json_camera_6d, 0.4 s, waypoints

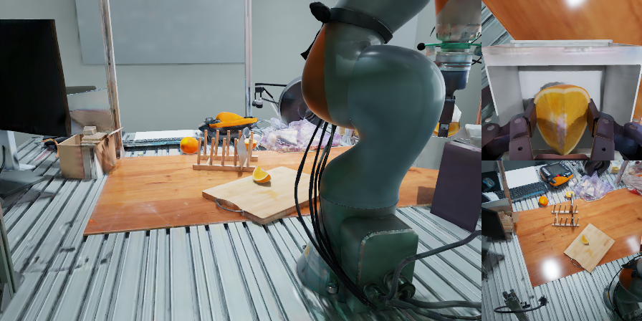R 534 -76 1013, 1 96 30, 44 -27 86, 57. Camera 407, 0 -96 -29
{"arm": {"position": [0.534, -0.076, 1.013], "rotation": [-0.900, -0.123, 0.418, 0.436, -0.269, 0.859], "gripper": 0.057}}

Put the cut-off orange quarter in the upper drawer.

{"arm": {"position": [0.534, -0.071, 1.013], "rotation": [-0.900, -0.123, 0.419, 0.436, -0.267, 0.859], "gripper": 0.018}}
